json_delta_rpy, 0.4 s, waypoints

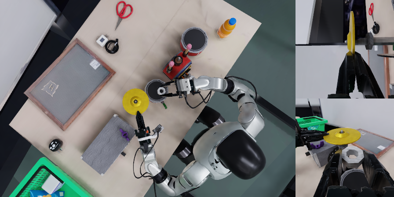R 316 25 208, 51 86 -10, 86 -51 0, 32. L 310 159 191, 89 -46 0, 0 0 -100, 3. Camera 257 149 1194, 7 -6 -100, -66 -75 0

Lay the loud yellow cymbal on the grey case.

{"right": {"rotation": {"roll": 0.0, "pitch": -0.1, "yaw": 0.0}, "grip": 0.00}, "left": {"position": {"x": -0.4, "y": 0.4, "z": 34.1}, "rotation": {"roll": 0.2, "pitch": 0.0, "yaw": 0.0}, "grip": 0.00}}
